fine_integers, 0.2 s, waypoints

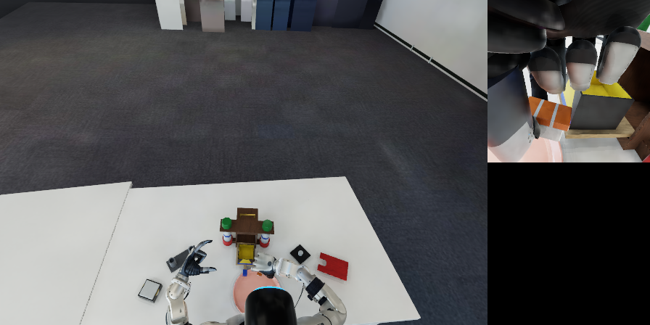R 260 -33 80, 11 -5 -99, -37 -93 0, 18, tips -10 -83 123, -12 -113 123, -1 -82 78, 13 -84 73, 29 -89 66. L 246 146 260, 15 -96 24, 96 20 20, 74, tips 12 42 135, 11 137 134, 20 80 82, 32 83 75, 44 86 63. Camera -127 66 1125, 68 -3 -73, -1 -100 3
25960,-3326,8049,30546,-5810,1816,1804,-1025,-8256,12294,-1200,-11273,12273,-127,-8219,7770,1312,-8435,7330,2852,-8853,6636,24642,14586,25970,10148,9613,-10240,7429,1165,4183,13517,1064,13720,13361,1951,8006,8244,3218,8262,7451,4427,8555,6306

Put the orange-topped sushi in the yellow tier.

30090,-1353,10813,29762,-9249,1831,0,-1027,-8252,12296,-1198,-11261,12269,-125,-8217,7779,1312,-8435,7330,2852,-8852,6636,24660,14585,25961,10140,9621,-10236,7677,1195,4264,13531,1097,13645,13377,1953,8005,8247,3215,8264,7445,4428,8554,6308
